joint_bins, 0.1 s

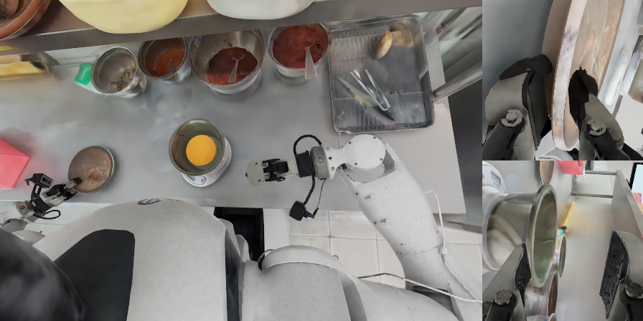R joints -119 -23 109 -124 -128 2 -75, 193 -152 199, -19 97 -16, -3 15 99, 52. L joints 143 -34 -121 -67 -56 -34 -72, 179 545 22, 65 -59 -47, 35 -32 88, 12. Camera 147 -201 696, 17 15 -97, 2 -99 -15

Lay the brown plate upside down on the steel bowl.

128 128 128 128 128 128 128 110 129 128 127 127 128 129 128 0
